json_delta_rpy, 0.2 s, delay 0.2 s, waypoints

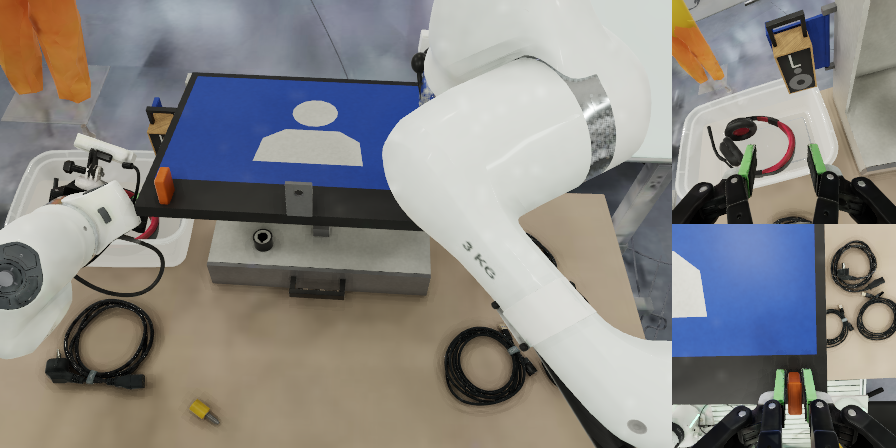R 459 -160 465, 21 0 -98, -3 -100 -1, 14. L 599 306 258, 80 4 -60, -14 -96 -25, 48. Camera 24 -54 1009, 58 2 -82, 3 -100 0

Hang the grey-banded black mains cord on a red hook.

{"right": {"position": {"x": 0.6, "y": -1.0, "z": 0.5}, "rotation": {"roll": -0.2, "pitch": 0.0, "yaw": 0.1}, "grip": 0.00}, "left": {"position": {"x": -34.3, "y": 29.1, "z": -38.1}, "rotation": {"roll": 12.8, "pitch": 12.8, "yaw": -8.1}}}
